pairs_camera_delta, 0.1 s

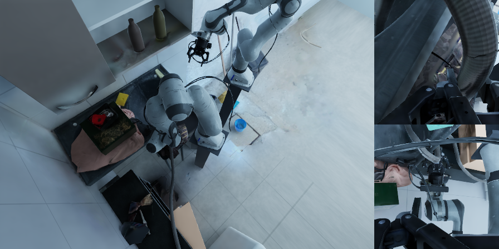R 54 -419 1289, -31 92 24, 93 35 -15, 87. L -123 71 1420, 27 -21 94, 91 36 -19, 27. Camera 1307, 0 -39 -92

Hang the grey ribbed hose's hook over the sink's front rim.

R: position x=+0 y=+0 z=+0 grip=+1 | L: position x=+1 y=+4 z=+0 rotation rx=-0.4 ry=+0.0 rz=+0.0 grip=-26
